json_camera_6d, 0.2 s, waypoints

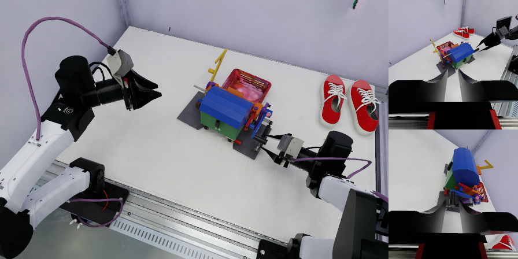R 216 39 786, -81 -40 42, 43 -90 -2, 35. L -104 -109 704, 92 -29 26, 38 79 -48, 28. Camera 800, 1 -53 -85
{"right": {"position": [0.216, 0.039, 0.786], "rotation": [-0.388, -0.161, -0.907, 0.432, -0.902, -0.024], "gripper": 0.035}, "left": {"position": [-0.104, -0.109, 0.704], "rotation": [0.070, -0.546, -0.835, 0.382, 0.788, -0.483], "gripper": 0.028}}

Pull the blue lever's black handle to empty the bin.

{"right": {"position": [0.216, 0.037, 0.795], "rotation": [-0.411, -0.188, -0.892, 0.468, -0.883, -0.030], "gripper": 0.036}, "left": {"position": [-0.104, -0.109, 0.704], "rotation": [0.070, -0.546, -0.835, 0.383, 0.787, -0.483], "gripper": 0.028}}
